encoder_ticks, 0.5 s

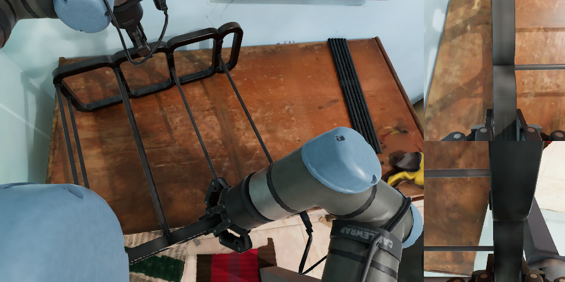R joints -31 -73 -137 -36 111 139, 240 18 200, -13 48 -87, -97 -25 0, 23. L joints -90 -118 -77 -73 82 75, 687 130 197, 4 -17 -98, -97 -25 1, 23. Camera 207 42 728, 37 -9 -93, -12 -99 5
1693,1216,487,1639,3314,3627,23,1020,710,1171,1222,2978,2899,23

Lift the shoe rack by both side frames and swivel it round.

1669,1236,481,1603,3335,3574,0,1025,734,1138,1240,2979,2873,0
